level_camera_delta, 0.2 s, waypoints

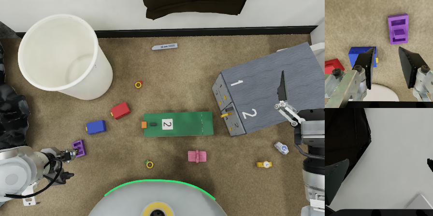R 250 386 150, -10 -18 98, 79 -61 -3, 100. L -371 738 -8, 1 98 19, -99 4 -14, 35. Camera 860, -7 98 19, 100 7 0

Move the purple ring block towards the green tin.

L476513502498485503501
